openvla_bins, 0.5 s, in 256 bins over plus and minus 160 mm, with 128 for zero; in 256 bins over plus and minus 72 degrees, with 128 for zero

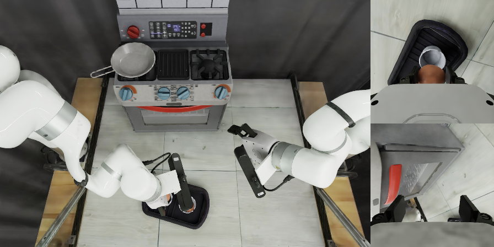R 165 49 779, -54 -22 82, 45 74 49, 81. L -81 256 853, 14 39 91, -27 -87 41, 51. Camera 984, 1 -43 -90

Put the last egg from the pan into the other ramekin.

128 128 128 128 128 128 234 126 143 156 128 128 128 127
